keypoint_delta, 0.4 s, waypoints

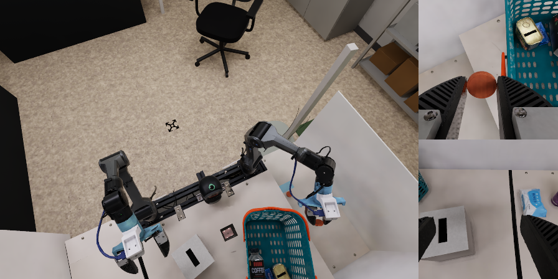R -198 861 -53, 37 62 -69, -89 1 -46, 93. L 428 936 81, 11 76 -64, -99 13 -1, 31. Camera 1352, 0 91 42, 100 0 0

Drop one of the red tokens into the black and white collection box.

R500500500 L377491467438477498421483467
